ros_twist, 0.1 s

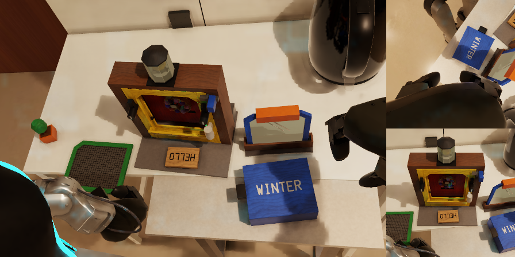R 253 -266 188, -25 25 -94, 74 67 -2, 33, tips -30 63 127, -28 104 123, -56 44 54. L 199 168 13, 60 66 -45, -23 -40 -89, 27, tips 7 67 131, 3 101 133, 43 41 59. Camera 22 -196 708, 44 27 -86, 21 -96 -20

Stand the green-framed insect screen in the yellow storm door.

right_twist: {linear: {x: 0.000, y: 0.000, z: 0.000}, angular: {x: 0.00, y: 0.00, z: 0.00}}
right_gripper: {position: 0.029}
right_thumb: {thumb_x: 0.000, thumb_y: 0.000, thumb_z: 0.000}
right_index: {index_x: 0.000, index_y: 0.000, index_z: 0.000}
right_middle: {middle_x: 0.000, middle_y: 0.000, middle_z: 0.000}
left_twist: {linear: {x: 0.012, y: -0.023, z: -0.022}, angular: {x: 0.38, y: -0.30, z: -0.35}}
left_gripper: {position: 0.034}
left_thumb: {thumb_x: 0.000, thumb_y: 0.000, thumb_z: 0.000}
left_index: {index_x: 0.000, index_y: 0.000, index_z: 0.000}
left_middle: {middle_x: 0.000, middle_y: 0.000, middle_z: 0.000}
